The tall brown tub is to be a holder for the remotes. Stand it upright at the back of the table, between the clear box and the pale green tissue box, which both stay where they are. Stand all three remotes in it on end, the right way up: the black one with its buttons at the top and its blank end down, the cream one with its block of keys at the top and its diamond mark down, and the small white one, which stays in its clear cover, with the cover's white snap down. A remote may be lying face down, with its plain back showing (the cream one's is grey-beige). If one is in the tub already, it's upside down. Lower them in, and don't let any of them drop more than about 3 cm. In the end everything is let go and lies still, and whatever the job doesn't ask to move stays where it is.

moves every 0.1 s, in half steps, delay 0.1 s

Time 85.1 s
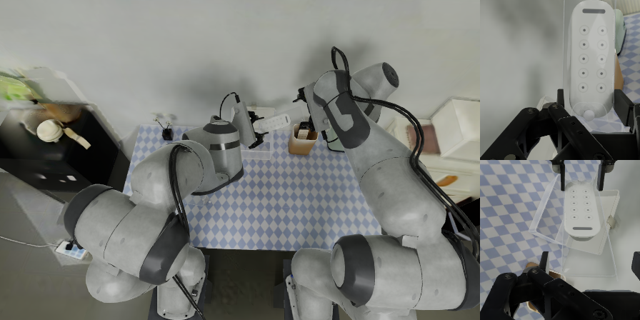C561 R551692401453583530469453583088e567619263 L525710402574543552530549418056e453619277

R492508498
R494508498504500500460
R494506498504500500460
R494506496504500500460
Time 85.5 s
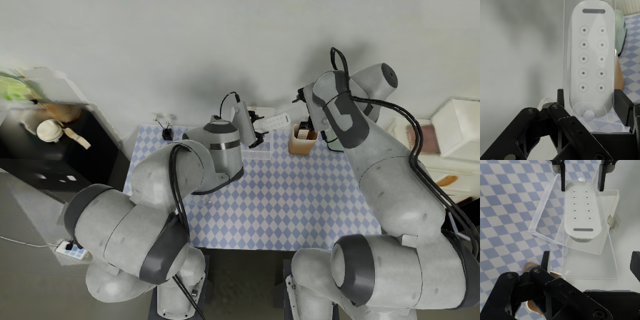C561 R550692401453583530469452582076e567619263 L525709402574542552530549418056e453619277

R498502496502500502460
R502500496502500502460
R504496496502502502460
R502494496500502500460
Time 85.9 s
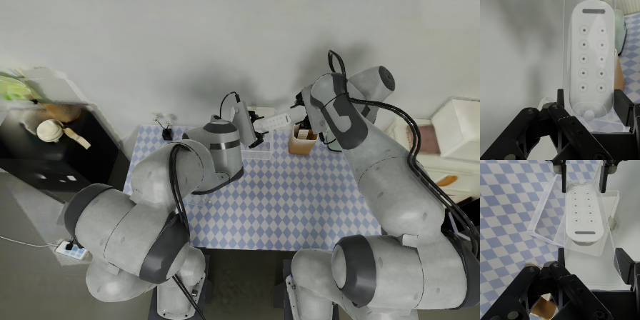C561 R550693401452582531469451582057e568619262 L525710402574542552530549418056e453619278

R502494496500500500460
R500496498
R500496498
hold
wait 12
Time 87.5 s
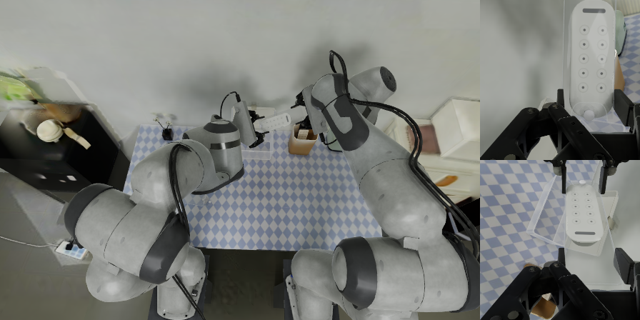C561 R550693400452582531469451582056e568619262 L525709402574542552530549418056e453619278

hold
hold
hold
hold
L498500500500500500532
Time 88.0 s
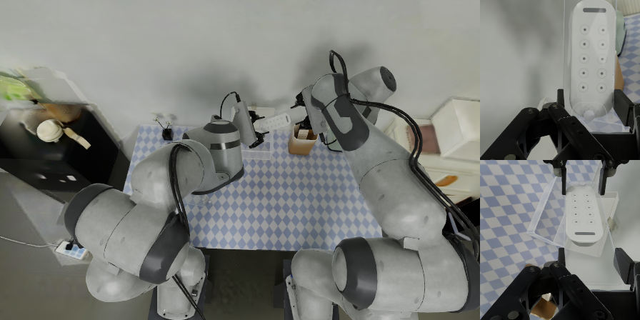C561 R549693400452582531469451582056e568619262 L525709402574542552530549418056e453619278

L498500500500500500532
L498500500500500500532
L500498498502500502524
R500506500 L506494498504502502515
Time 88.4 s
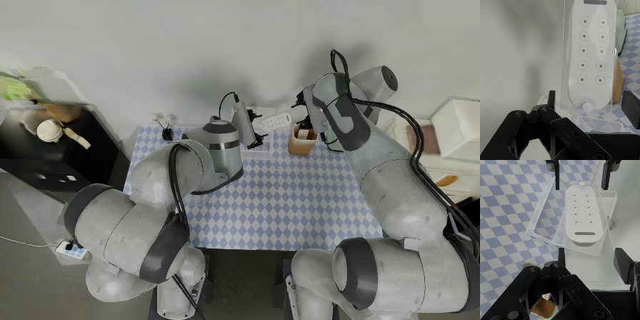C561 R550692400452582531470451582056e568619262 L524710402573543553531547418082e453619278

R498508500 L508494498504502502505
R498508500 L508494498
R498508500 L506494498
R498508502 L506494500
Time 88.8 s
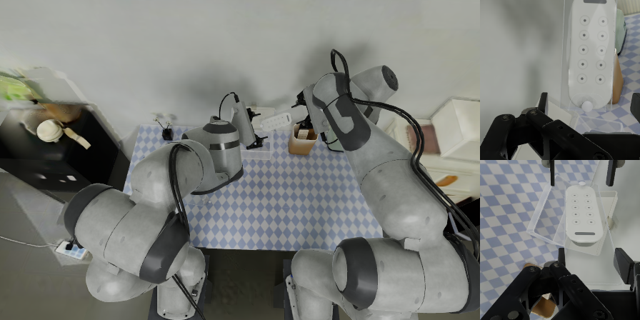C561 R550692400452582531469451582056e568619262 L524710402574543552531547418087e453619278

R498506502 L502494502
R498506502 L502494502
R498504502 L500494502
L500496502
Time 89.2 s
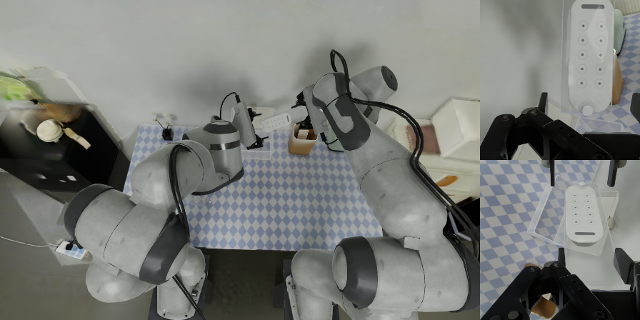C561 R550693400452582531469452582056e568619262 L525710401574543552530549418087e453619277

hold
hold
R520490503502498496490 L483490479498498500500
R538480504504494492490 L466478458498496498500
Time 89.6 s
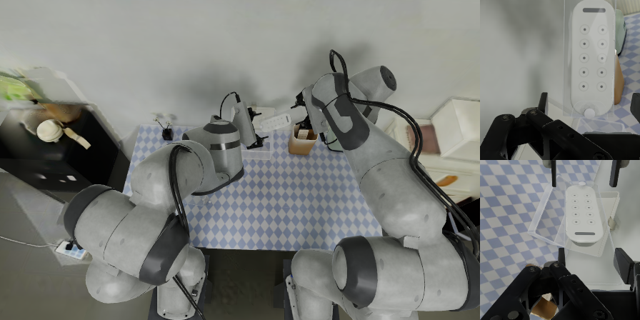C561 R550693400452583530469452582056e568619262 L525709402573543553530549418087e453619275

R550474506506492492490 L455472440496494498500
R554478507507486486490 L454470416492492496500
R552486508507478482490 L457470398488490497500
R540494506505478482490 L468478403488492497500
